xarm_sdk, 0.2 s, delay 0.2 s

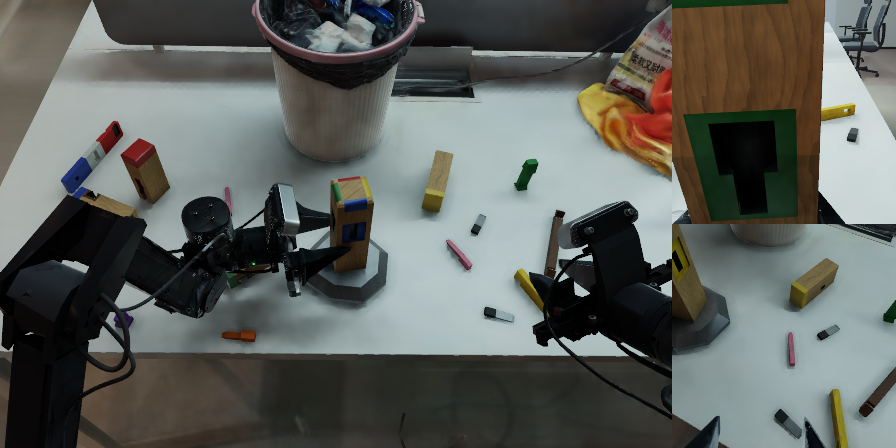R 307 -224 214, 72 38 -58, 47 -88 0, 38. L 423 22 99, 25 -97 0, -97 -25 0, 48. Camera -2 12 716, 58 2 -81, 6 -100 2
right.set_servo_cartesian([306.7, -224.3, 213.6, -179.6, -54.3, 27.7])
right.set_gripper_position(372)
left.set_servo_cartesian([423.4, 22.0, 99.5, 137.3, -89.9, -32.7])
left.set_gripper_position(463)

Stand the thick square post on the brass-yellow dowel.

right.set_servo_cartesian([306.6, -224.5, 213.5, -179.6, -54.2, 27.8])
right.set_gripper_position(377)
left.set_servo_cartesian([425.1, 22.5, 99.2, 173.8, -89.4, -79.3])
left.set_gripper_position(331)
